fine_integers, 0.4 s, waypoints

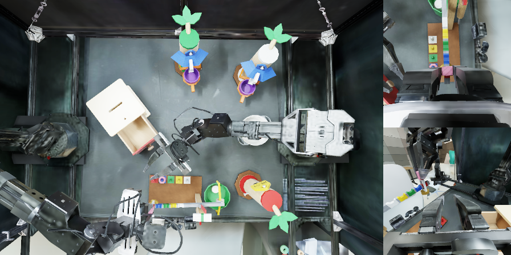R -103 104 191, -64 77 0, 77 64 -1, 24. L -197 93 241, -5 -44 -90, -100 7 2, 13. Camera 2 -3 852, 6 -3 -100, 0 -100 3
-10308,10352,19137,-6916,-14589,-6789,2367,-19743,9329,24088,18903,-20194,4186,1327

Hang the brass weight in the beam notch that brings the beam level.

-10303,10353,19126,-6938,-14581,-6793,2450,-19699,7835,23947,18860,-20194,4179,0
